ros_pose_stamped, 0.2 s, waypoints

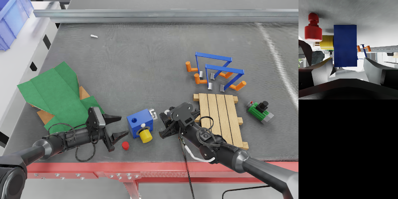R 353 -112 133, 81 43 -40, -47 88 0, 26. L 346 65 86, 35 -88 -33, 93 36 1, 63. Camera 0 -9 746, 57 -5 -82, -10 -99 -1
right_pose: {position: {x: 0.3533, y: -0.1118, z: 0.1331}, orientation: {x: -0.204, y: 0.812, z: 0.132, w: 0.530}}
right_gripper: {position: 0.0255}
left_pose: {position: {x: 0.3463, y: 0.0649, z: 0.0860}, orientation: {x: 0.463, y: 0.671, z: -0.321, w: 0.481}}
left_gripper: {position: 0.0629}

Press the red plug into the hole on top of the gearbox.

right_pose: {position: {x: 0.3554, y: -0.1519, z: 0.0988}, orientation: {x: -0.193, y: 0.816, z: 0.129, w: 0.529}}
right_gripper: {position: 0.0000}
left_pose: {position: {x: 0.3080, y: 0.0717, z: 0.0813}, orientation: {x: 0.419, y: 0.700, z: -0.301, w: 0.495}}
left_gripper: {position: 0.0425}
